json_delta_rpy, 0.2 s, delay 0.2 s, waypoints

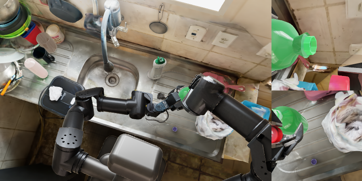R 414 -152 285, 0 -1 -100, -97 26 0, 28. L 469 -145 158, 74 -62 -26, -64 -77 0, 81. Camera 124 5 1201, 24 10 -96, 38 -93 -1

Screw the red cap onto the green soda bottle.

{"right": {"position": {"x": 0.6, "y": -0.1, "z": -0.3}, "rotation": {"roll": 0.1, "pitch": -0.1, "yaw": -0.4}, "grip": 0.00}, "left": {"position": {"x": -37.1, "y": -12.5, "z": -1.3}, "rotation": {"roll": -0.9, "pitch": -0.4, "yaw": -4.6}, "grip": 0.38}}
